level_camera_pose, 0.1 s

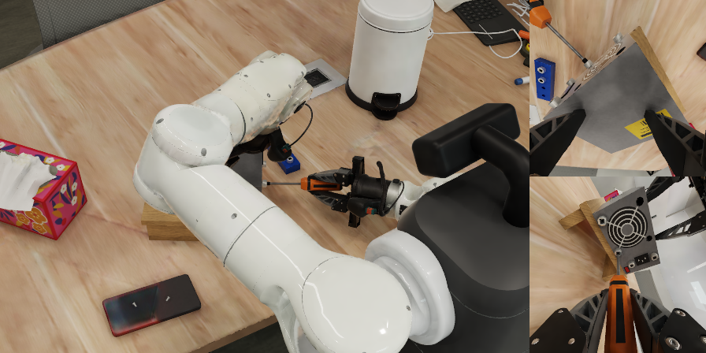R 108 996 943, -89 19 41, 0 -91 42, 24. L -50 908 928, -30 92 24, -64 -1 -76, 75. Camera 1072, 0 72 70, 100 -1 0
R527749486411519541500409542024 L487727482470592524436499424075

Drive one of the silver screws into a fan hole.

R527749486411528536499420560000 L488730480471593522435498424074
